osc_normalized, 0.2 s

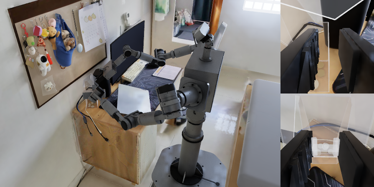R 656 -10 218, 65 37 -67, 49 -87 0, 25. L 654 39 159, 46 -80 -40, -87 -49 -1, 20. Camera -168 1226 1098, 31 -77 -56, -93 -37 0

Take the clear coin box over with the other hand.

[0.000, 0.000, 0.000, 0.000, 0.000, 0.000, 0.68, 0.039, -0.084, -0.039, -0.005, 0.001, 0.000, 0.47]
